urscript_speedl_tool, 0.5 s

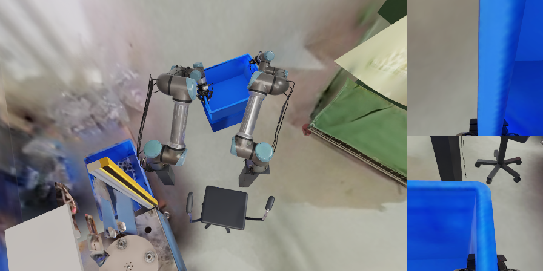R 23 1652 1020, 21 79 -57, -94 0 -35, 22. L 420 1633 1422, -22 82 53, -93 0 -38, 22. Camera 2193, 0 91 41, 100 0 0

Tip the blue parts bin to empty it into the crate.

speedl(in_tool([0.000, 0.001, -0.047, 0.01, -0.01, -0.01]), a=5) # right
rq_move(76) # right
speedl(in_tool([0.001, 0.000, -0.044, 0.00, 0.00, 0.00]), a=5) # left
rq_move(77) # left
